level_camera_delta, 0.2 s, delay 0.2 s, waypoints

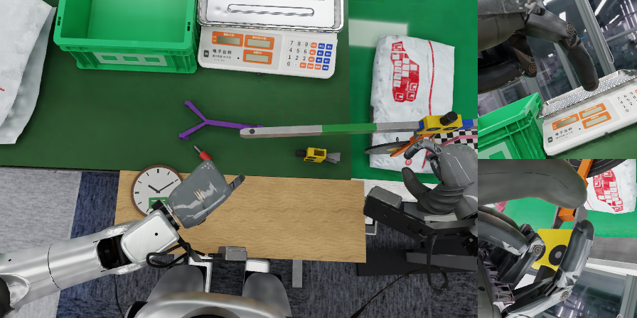R 270 608 121, -18 94 29, 15 -27 95, 13, tips 63 143 98, 65 137 129, 26 100 80, 22 99 84, 8 124 87. L -24 745 99, 32 79 52, -67 58 -46, 68, tips 47 -113 134, 25 -157 151, -11 -109 87, -17 -112 85, -26 -133 88. Camera 908, 0 98 20, 100 0 0

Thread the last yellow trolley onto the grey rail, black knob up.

R475545490493503497520t503496506i501505502r500500500 L500499501501500499502t500499499i500500500
